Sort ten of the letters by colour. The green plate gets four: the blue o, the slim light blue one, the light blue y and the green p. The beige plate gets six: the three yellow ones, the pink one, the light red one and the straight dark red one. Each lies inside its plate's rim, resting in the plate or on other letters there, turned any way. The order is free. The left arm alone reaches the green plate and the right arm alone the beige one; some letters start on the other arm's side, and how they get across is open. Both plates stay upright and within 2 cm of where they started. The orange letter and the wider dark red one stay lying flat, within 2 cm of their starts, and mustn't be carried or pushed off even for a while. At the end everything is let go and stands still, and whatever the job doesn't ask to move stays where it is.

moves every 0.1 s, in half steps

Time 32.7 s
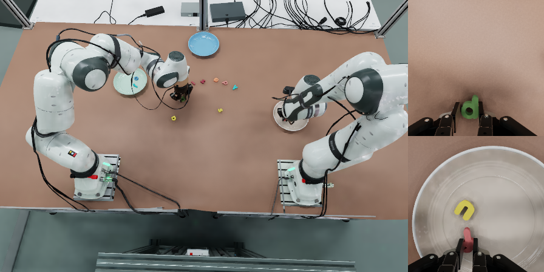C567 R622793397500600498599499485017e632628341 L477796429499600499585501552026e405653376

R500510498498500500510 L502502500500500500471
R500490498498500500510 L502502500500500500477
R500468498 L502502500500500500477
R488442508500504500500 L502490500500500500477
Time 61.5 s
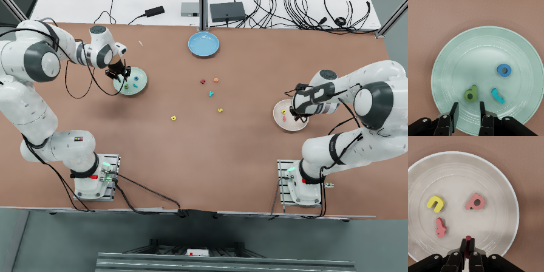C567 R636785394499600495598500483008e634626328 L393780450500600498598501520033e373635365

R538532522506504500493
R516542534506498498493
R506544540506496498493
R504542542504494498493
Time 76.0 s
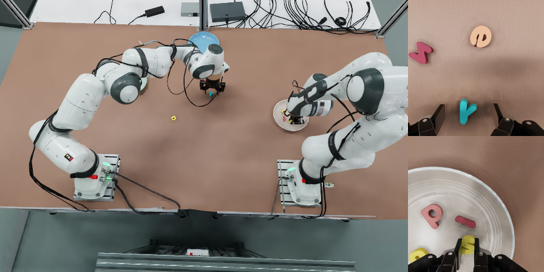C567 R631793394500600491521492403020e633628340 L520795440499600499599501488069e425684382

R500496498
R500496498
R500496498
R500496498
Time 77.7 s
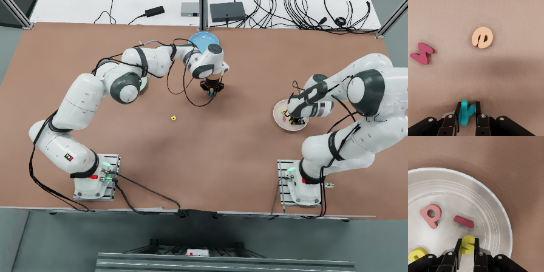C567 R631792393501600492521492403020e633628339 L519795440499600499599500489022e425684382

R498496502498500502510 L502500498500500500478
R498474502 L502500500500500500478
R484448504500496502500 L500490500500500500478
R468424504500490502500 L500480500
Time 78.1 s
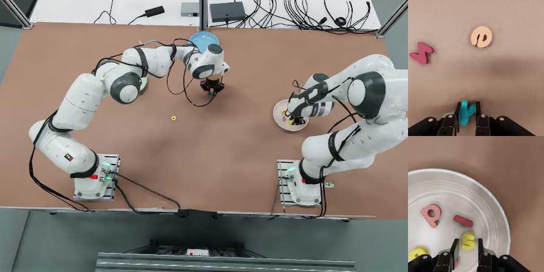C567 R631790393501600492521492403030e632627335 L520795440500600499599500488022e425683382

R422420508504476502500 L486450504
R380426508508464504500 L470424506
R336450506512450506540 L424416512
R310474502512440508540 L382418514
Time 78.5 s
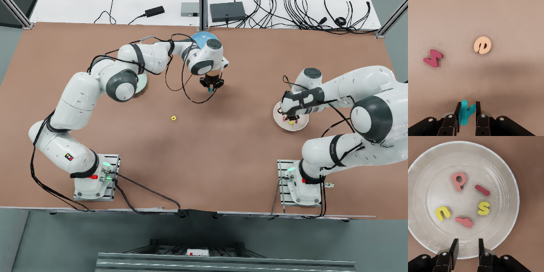C567 R615780395503600498538497408038e629626321 L517786442500600501599500489022e422677382

R298492498506436508539 L334440518
R292502506502434508525 L308460518
R284506514498436508512 L294480516494504498490
R276514518494436508500 L292490512494504498490
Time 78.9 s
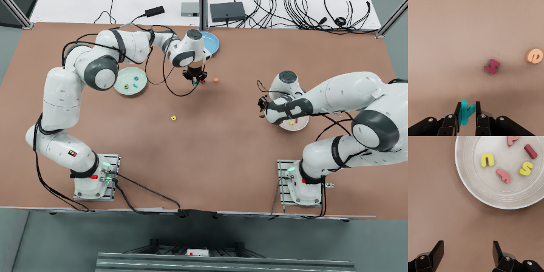C567 R591776394503600504563502422071e627626319 L495781448498600502599502490022e410663382

R272522518490434506500 L296494508494504496490
R270530516486434504500 L304492508494502496490
R270534514484436502500 L310490510496502496490
R268534512484438502500 L314488514
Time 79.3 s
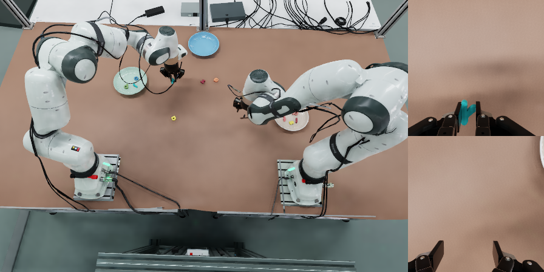C567 R558775396501600507588502453071e620628334 L461781453497600500599503489022e394651380

R268534512484438502500 L316486516
R268534512484438500500 L316486520498502494490
R270534512486438500500 L316488524
R270536512486436500500 L316488526
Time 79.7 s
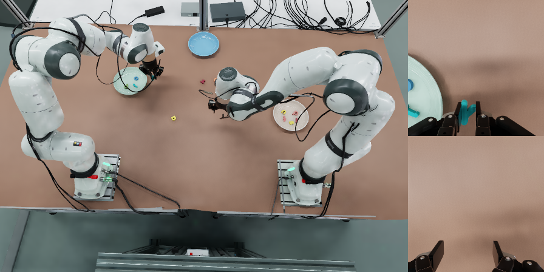C567 R527774396500600506599501483071e610635350 L432781457498600500599502489022e382645377

R272538514486436498500 L318490528
R274540516486434498500 L322490530e452478478
R274546518486434496500 L338498530e458488488
R274550520488434496500 L352506528
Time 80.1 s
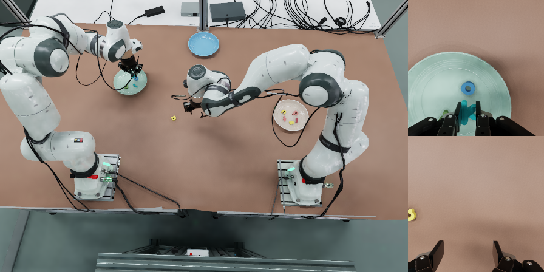C567 R497773397499600505599500517071e596648361 L404782462498600499599502489022e374642375

R290566520488440496500 L394522522
R306580520488446496500 L430534518
R352604522490460496500 L470544512
R392620522490470496500 L494552512
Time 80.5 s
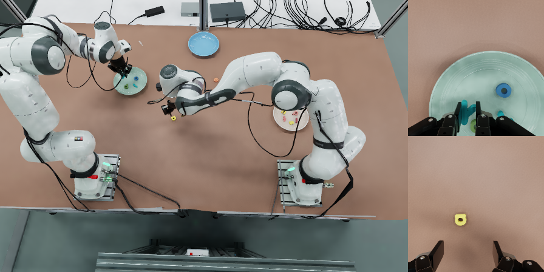C567 R471776397499600504591500542071e581666366 L391786462498600499599502490022e371643376

R438628522490482496500 L506550512
R468626520490490496500 L504544516
R488608518492496496500 L502528518
R496592514494498498500 L498516520
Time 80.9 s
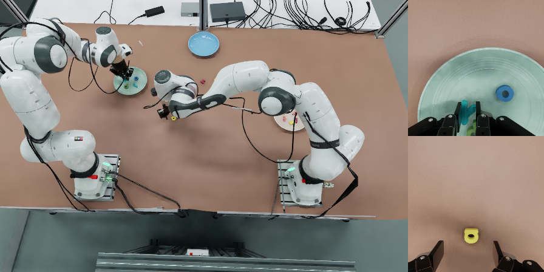C567 R465787398499600502588500547071e574677367 L392791462500600499600500490022e370645379

R496572510494498498500 L498506522
R496558508 L498502522
R494552508 L498502522
R496550506 L498502522
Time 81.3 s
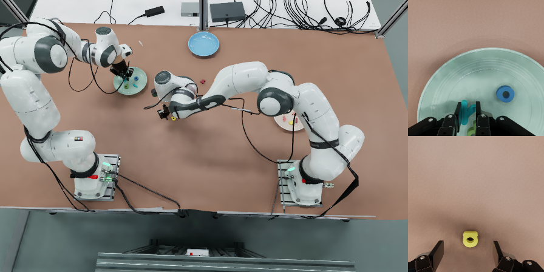C567 R465789399500600502589499546071e574679368 L392792462500600499599500490022e370646379

R496552506 L498502520
R498552506494498498500 L502504518
R498550504 L504504512
R498544502 L504506504
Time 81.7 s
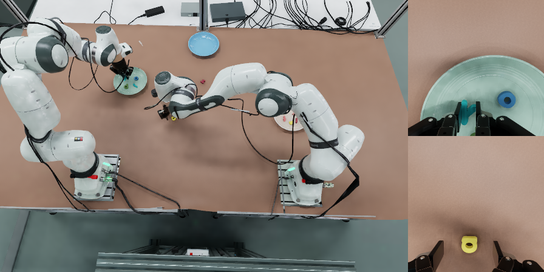C567 R465792400500600501588500547071e573682368 L392792464500600500599500488022e370646380

R498532498 L502504500
R500518496
R500502496 L498498496
R502492496 L500496496
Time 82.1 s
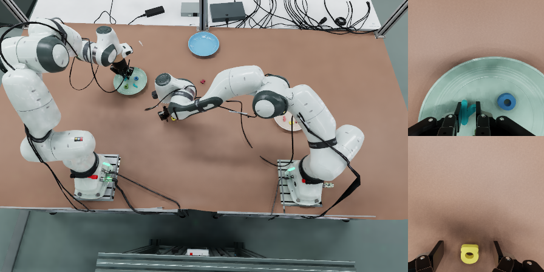C567 R464797400500600500588500547071e572686369 L392793465500600500599500488022e370647381

R504488496 L500496496
R506490496 L500496496
R510492494 L500496496
R510494494 L500496496
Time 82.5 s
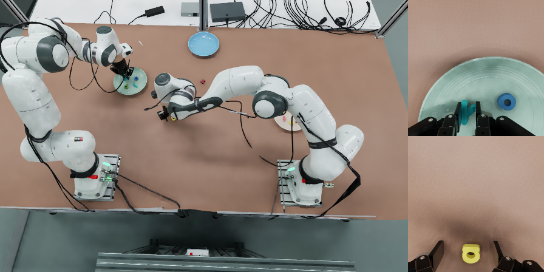C567 R464796400500600500588500547071e571686368 L392793465500600500599500488022e370647381

R508494496 L500496496
R508494496 L500496496
R506494494 L500496496
R506496494 L500496496
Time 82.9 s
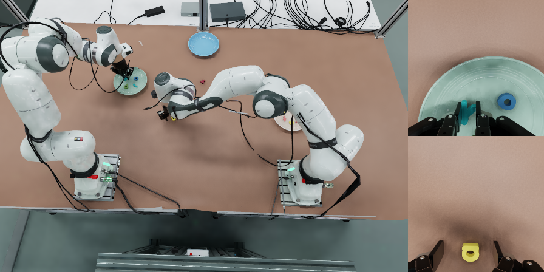C567 R464796400500600500588500547071e571685368 L392793465500600500599500488022e370647381

R506498496 L500496498
R506502496 L500496498
R506502498 L500496498
R504502500 L500496498
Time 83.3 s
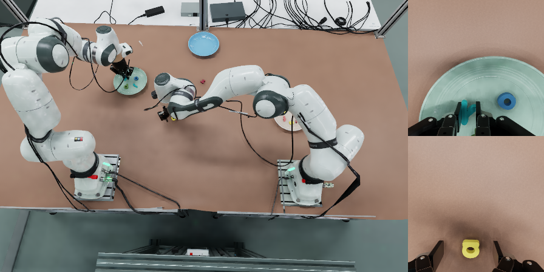C567 R465795399501600499588500547071e572685368 L392792464500600500599500488022e370647381

R502502504
R500500506
R500500506
hold
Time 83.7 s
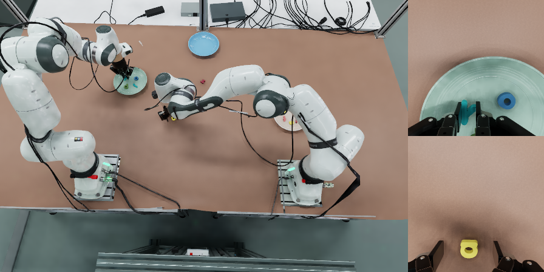C567 R465795399501600499588499547071e572685368 L392792465500600500599500488022e370647380

hold
hold
hold
R496500498
R496504498500500502460 L500506498
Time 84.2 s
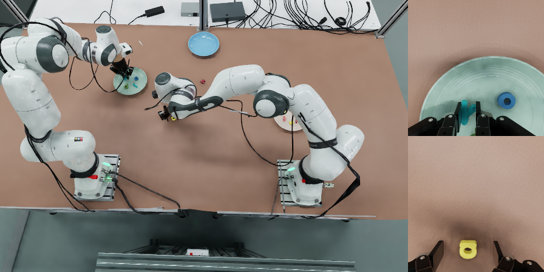C567 R465795400501600499588500547070e572685368 L392792464500600499599500488022e370647380

R496506498500500502460 L500512498
R498506498500500502460 L500514500
R498506500500500502460 L502514502
R498504500500500500466 L502514504500500500514
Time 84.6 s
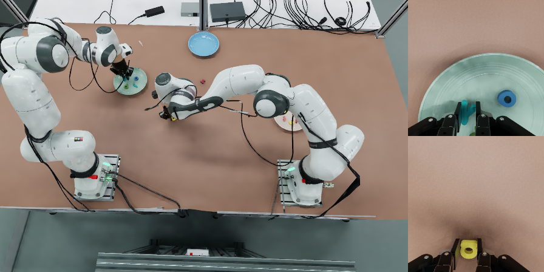C567 R465795399500600500588500547025e572684368 L392792463500600499599500488022e370647380

R500506502500500500474 L502512506500500500510
R500506500500500500478 L502492506502500500510
R500506500500500500478 L502470506502500500505
R500494500500500500478 L502430506
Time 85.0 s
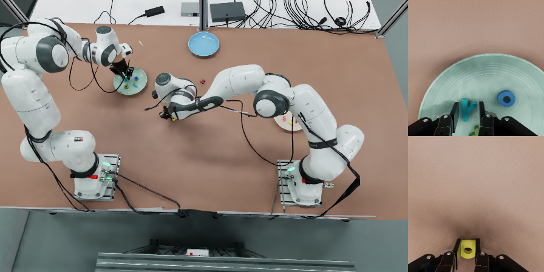C567 R465795399500600500588500547023e572684368 L392791464500600499599500488032e370646379

R500484500 L500394506
R514452502500498500490 L496366504500500502540
R530420504500494500490 L492354502500500502540
R576408506500486500490 L492374502502500500540
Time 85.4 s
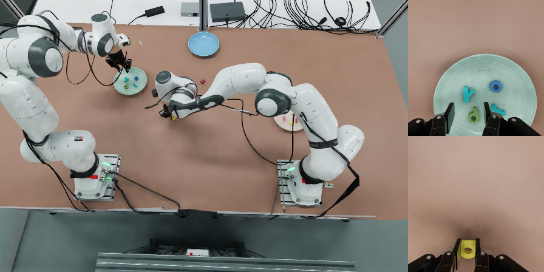C567 R466791400499600500588501548023e574680369 L393773464500600499599500488051e372639371

R618406506500480500490 L492398504502500500540
R668428506500472498490 L492442506502500500531
R702450504500468498490 L494478506500498500518
R720472500500466498490 L494498506500498500505
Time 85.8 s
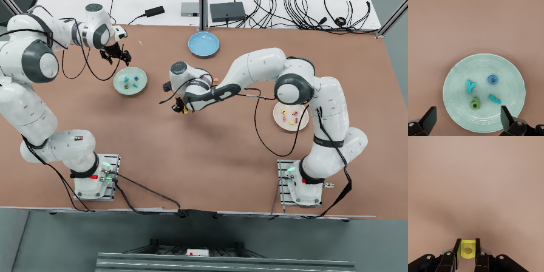C567 R486782404500600499581501559023e588662371 L392763463499600499599501488088e372635364

R724482498500464500490 L496508506
R720486496502464500490 L496506508
R712484496502462500490 L496506510
R706480498504462500490 L496506510
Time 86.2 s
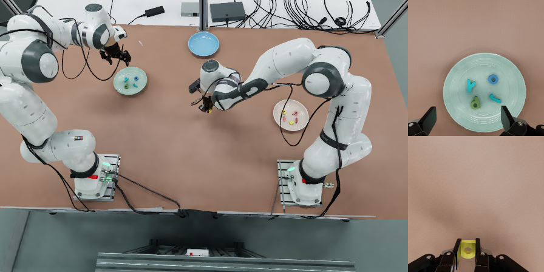C567 R519783405500600498569501572023e607647368 L392763463499600499599501488089e372635364

R700476500504462502490 L498506510
R694474504506462502490 L500506510
R692472508506462502490 L502504510
R690472510508462502490 L502500510
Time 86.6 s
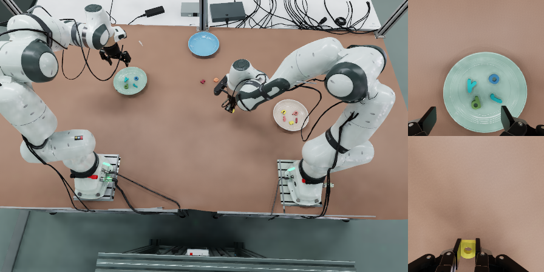C567 R550783406500600496555504583023e620636358 L392764463500600499599500488089e372635364

R688472514508462500490 L502498510
R688474518510460500490 L500498510
R686474520510460498490 L500500506
R682472524512460498490
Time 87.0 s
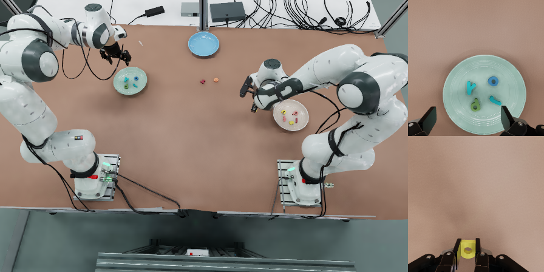C567 R581783407499600495540505591023e625630345 L392763464500600499599500488089e372635365

R680472526512460498490
R678474530512458498490
R678478532510458500490
R660488532508460500490
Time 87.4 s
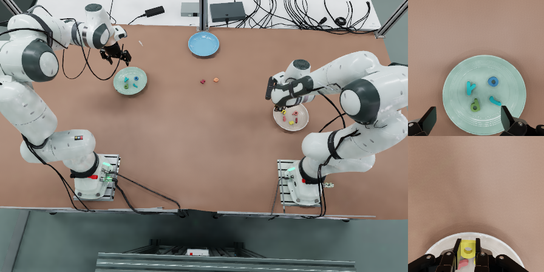C567 R612782409500600497523503597023e626627336 L392764464500600499599500489089e372635365

R644498532506464500490
R600516530506472500490
R564530530504476500490
R524544528504480500490
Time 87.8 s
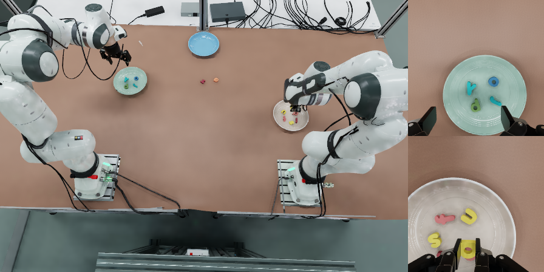C567 R631784409501600500514500599023e630627337 L392764464500600499599500489089e372635365

R496554528502484500490
R482554528500488502490
R478548530500492504490
R478532532500494504490
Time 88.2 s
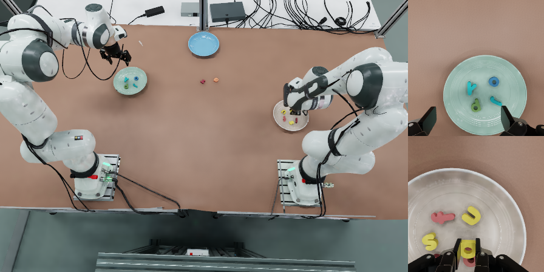C567 R632791408501600499510501599023e634629344 L392764464499600499599501488089e372635365

R482516538502494502490
R482506540
R484502542502494500490
R484502542502494502490
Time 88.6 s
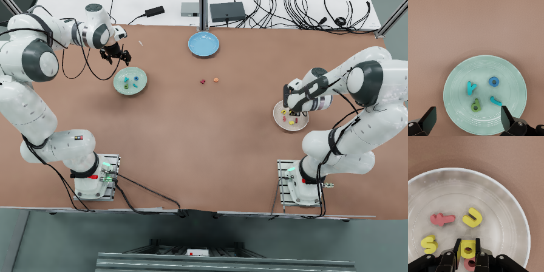C567 R632792408501600499510501600023e635630347 L392764464499600499599501488089e372635365

R484502540
R484502536
R486504524
R488504512
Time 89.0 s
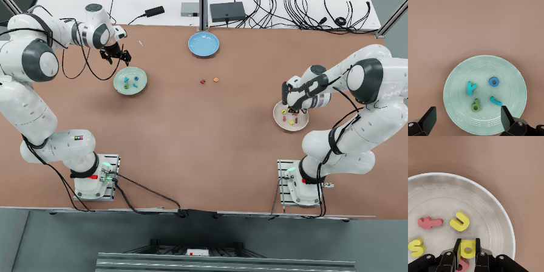C567 R631792413500600500508500600023e636631349 L392764464499600499599501488089e372635365

R492502502
R496500496
R500496494
R502494494
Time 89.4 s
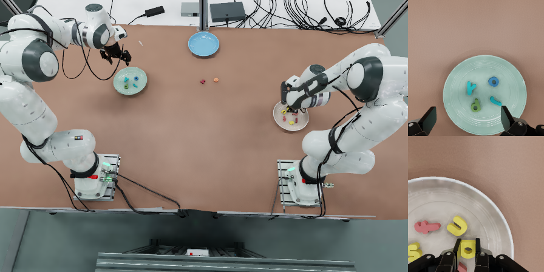C567 R630793414499600500507500600023e637631351 L392764464499600499599501488089e372635365

R504494496
R504494496
R504494496
R504494496
R504494498
R504494498
R504494498
R504494498
R504494498
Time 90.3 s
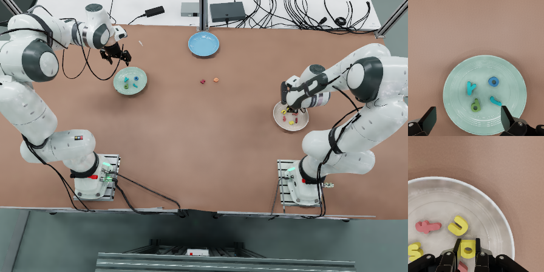C567 R630793413499600500507501600023e637631350 L392764464499600499599501488089e372635365

R504496498
R502498496
R500500496
R500500494
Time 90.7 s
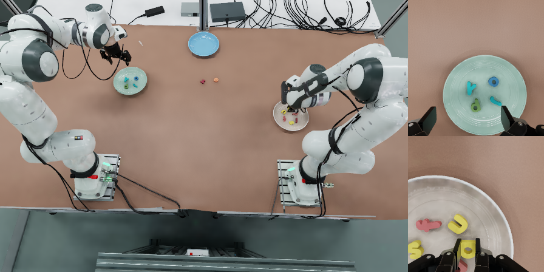C567 R630792413500600500507500600023e637631350 L392764464499600499599501488089e372635365

hold
hold
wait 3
R500506502
R500512502
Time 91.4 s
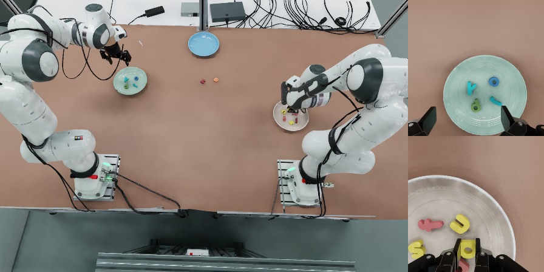C567 R630792413500600500507500600023e636631349 L392764464499600499599501488089e372635365

R500514502
R500516502
R500516504500500500514
R500516504500500502510
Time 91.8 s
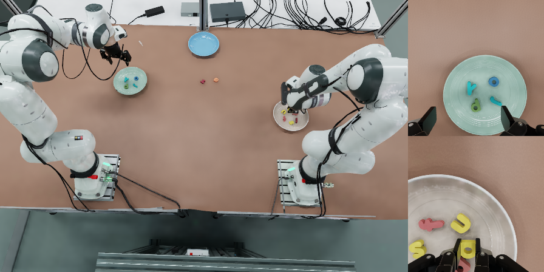C567 R631792412501600499508500600027e636631349 L392764464499600499599501488089e372635365

R498494506500500502510
R496474506
R496432506
R500394504
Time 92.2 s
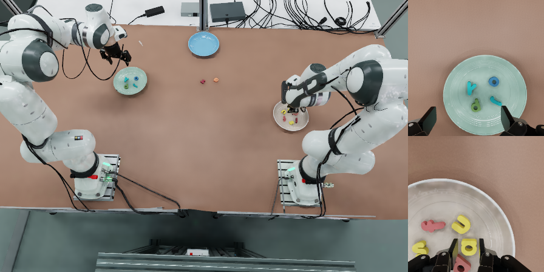C567 R629789412499600499509502600033e634630345 L392764464499600499599501488089e372635365

R506364504502496498540
R506346506504496498540
R500362504504496498540
R492384504504496500540
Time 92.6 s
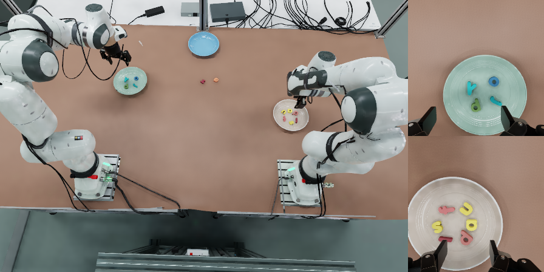C567 R632770412502600499509501600069e625626324 L392764464499600499599501488089e372635365

R488428506504496504527
R486464508502496506514
R486490508500496508500
R484504506498496510500
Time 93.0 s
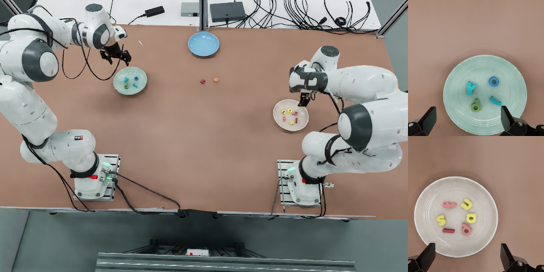C567 R632763412504600501509499600089e621627314 L392764464499600499599501488089e372635365

R484506506498496510500
R484504508498496510500
R486504508498496508500
R488506508498498506500
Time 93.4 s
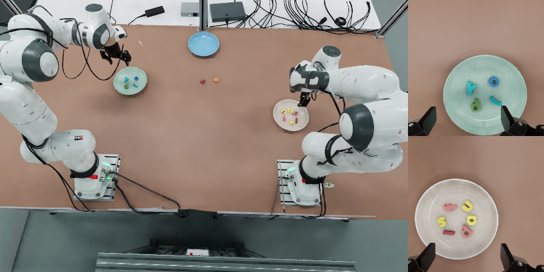C567 R631763412501600501508499600089e622627314 L392764464499600499599501488089e372635365

R490506508
R492506508
R496502510
R498500510
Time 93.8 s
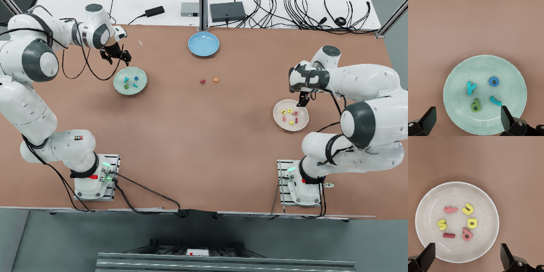C567 R630763412500600500508500600089e623627316 L392764464499600499599501488089e372635365

R500498506
hold
hold
hold
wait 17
